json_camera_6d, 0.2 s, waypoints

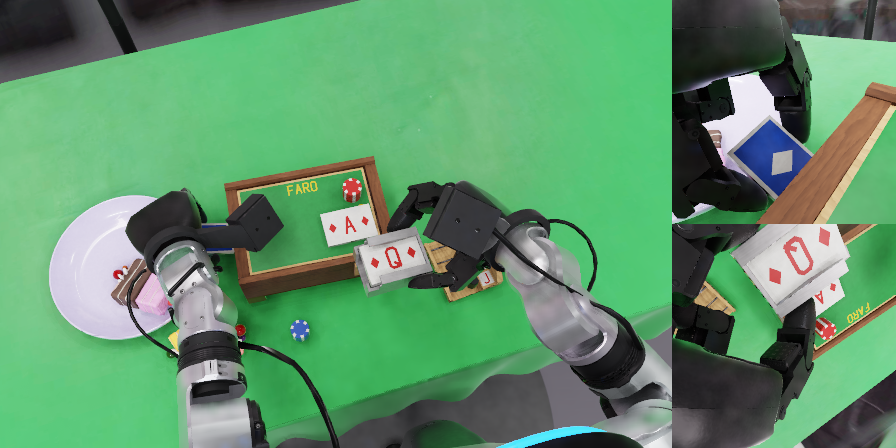R 77 32 644, -67 48 56, -29 -87 39, 53, tips 12 48 133, 11 111 128, -32 41 64. L -175 20 787, 11 28 95, 34 89 -30, 43, tips 3 -59 124, 2 -112 133, -39 -44 57. Camera 771, 0 -40 -92
{"right": {"position": [0.077, 0.032, 0.644], "rotation": [-0.678, -0.097, -0.728, -0.294, -0.872, 0.391], "gripper": 0.053, "thumb": [0.012, 0.048, 0.133], "index": [0.011, 0.111, 0.128], "middle": [-0.032, 0.041, 0.064]}, "left": {"position": [-0.175, 0.020, 0.787], "rotation": [0.934, -0.357, -0.001, 0.341, 0.892, -0.299], "gripper": 0.043, "thumb": [0.003, -0.059, 0.124], "index": [0.002, -0.112, 0.133], "middle": [-0.039, -0.044, 0.057]}}

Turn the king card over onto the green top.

{"right": {"position": [0.077, 0.032, 0.645], "rotation": [-0.678, -0.099, -0.728, -0.295, -0.871, 0.392], "gripper": 0.036, "thumb": [0.012, 0.048, 0.133], "index": [0.011, 0.111, 0.128], "middle": [-0.032, 0.041, 0.064]}, "left": {"position": [-0.177, 0.017, 0.782], "rotation": [0.935, -0.353, 0.006, 0.340, 0.894, -0.293], "gripper": 0.033, "thumb": [0.003, -0.059, 0.124], "index": [0.002, -0.112, 0.133], "middle": [-0.039, -0.044, 0.057]}}
